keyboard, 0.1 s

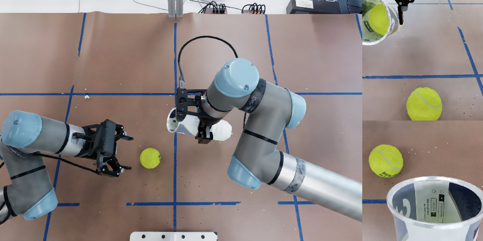R 59 692 243, -18 98 0, 0 0 100, 74. L -147 705 157, 61 79 0, 0 0 -100, 87. Camera 807, 1 94 35, 100 -1 0

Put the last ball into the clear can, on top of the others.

R> x40 L> d10 f13
